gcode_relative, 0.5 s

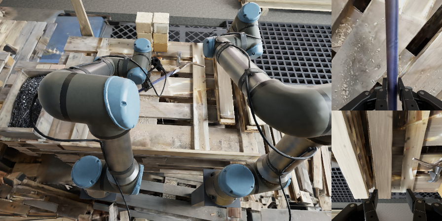R 657 -298 250, 38 -2 -93, 0 100 -2, 57. L 494 121 76, -1 1 -100, -78 -63 0, 22. Camera -141 -6 988, 48 0 -88, 5 -100 2

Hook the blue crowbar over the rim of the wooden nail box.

T1 G91 G1 X0.0 Y0.0 Z0.0 A0.0 B0.0 C0.0 S57.6
T2 G91 G1 X-0.6 Y2.0 Z2.3 A0.0 B0.0 C0.5 S0.0
